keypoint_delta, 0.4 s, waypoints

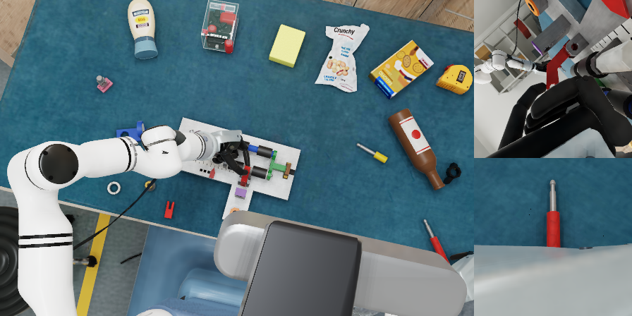R 509 1105 -37, -18 86 47, 93 0 36, 27, tips -31 79 135, -35 121 134, -30 80 72, -46 83 67, -64 89 60. L 23 1035 177, 79 27 -55, 18 74 64, 16, tips 33 84 132, 38 117 130, 32 81 71, 49 85 65, 65 90 57. Camera 1125, 0 98 19, 100 0 0

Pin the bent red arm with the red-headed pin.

R500515501504499502496499499t500500500i500500500 L500500500497488489503512511t500500500i500500500r500500500
